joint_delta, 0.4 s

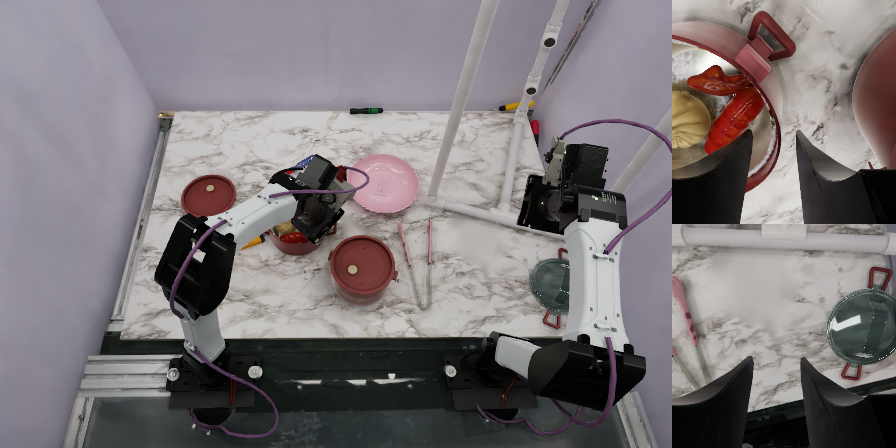R joints -15 68 74 -61 0 0, 259 -370 222, 54 -14 -83, -25 -97 1, 39. L joints -35 105 76 -42 3 10, 311 86 70, 25 -25 -94, -71 -70 0, 35. Camera -169 51 972, 49 -2 -87, -1 -100 1

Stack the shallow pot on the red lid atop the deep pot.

R500500500500500500499 L498517492515500501501
